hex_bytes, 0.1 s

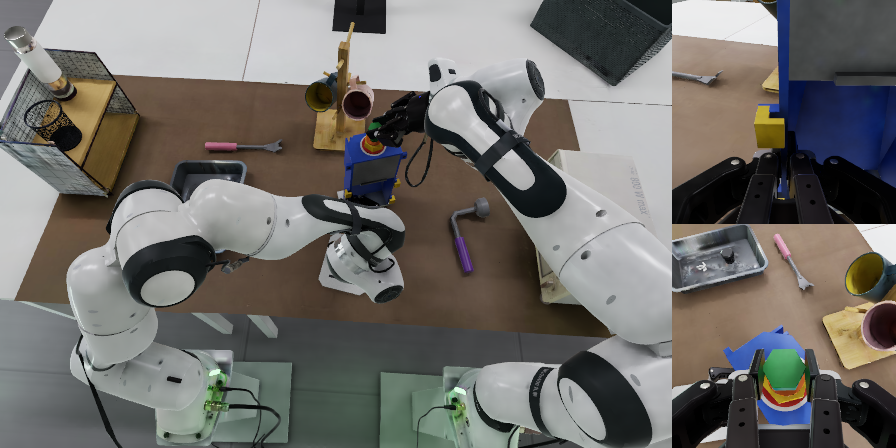R 96 712 558, -66 71 26, 39 2 92, 35. L 44 955 522, -23 34 91, 97 0 25, 6. Camera 1045, 1 91 41, 100 -1 0

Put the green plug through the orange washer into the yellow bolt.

8058048057C5807847FEC800800800800800800FFA
